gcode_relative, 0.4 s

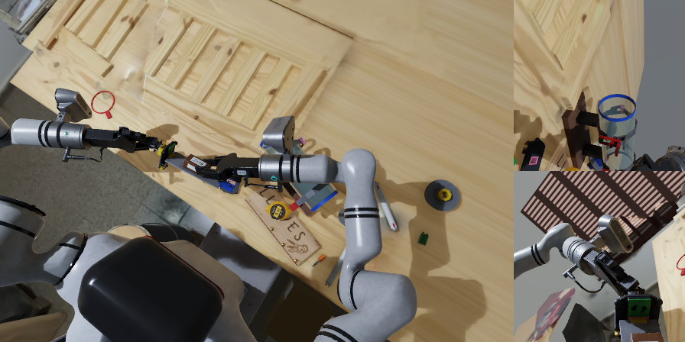R 243 120 198, -45 87 -23, 69 17 -71, 30. L 222 257 210, 49 -82 -29, 28 -17 95, 14. Camera 228 -95 763, 11 19 -97, 54 -84 -10

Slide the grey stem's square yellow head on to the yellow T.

T1 G91 G1 X0.0 Y0.0 Z0.0 A0.0 B0.0 C0.0 S0.0
T2 G91 G1 X-0.7 Y-0.1 Z-0.1 A-0.1 B-0.1 C0.2 S29.4
